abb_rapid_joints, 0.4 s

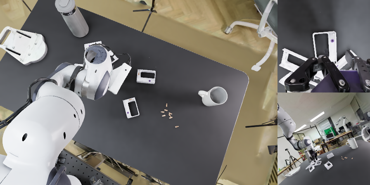R joints -15 25 23 -127 -6 150 -78, 538 98 72, -2 9 -100, -100 1 2, 43. Camera 400 -163 964, 18 9 -98, 47 -88 0
MoveAbsJ [-15.0,24.7,23.2,-127.4,-6.4,149.8,-77.9], vmax, fine, tool0;
g_MoveTo 43.4;

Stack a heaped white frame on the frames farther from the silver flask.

MoveAbsJ [-16.8,25.1,25.0,-129.1,-6.6,153.6,-83.9], vmax, fine, tool0;
g_MoveTo 43.5;
